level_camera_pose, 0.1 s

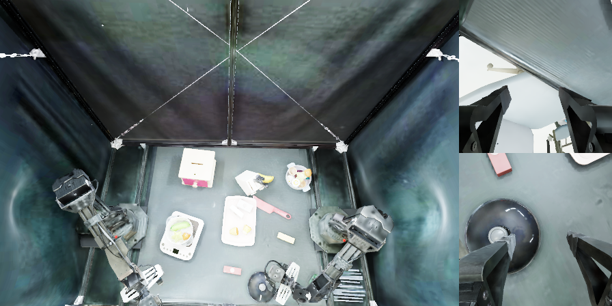R 189 1177 9, -49 81 31, 51 -2 86, 59. L -269 1112 -39, 20 94 -28, 80 0 60, 55. Camera 1244, 1 90 43, 100 -1 0
R547794252451581531551498586059 L433778240520594472580500560055

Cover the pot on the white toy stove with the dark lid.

R544794244451582530551498586059 L433778240520594472580501560055
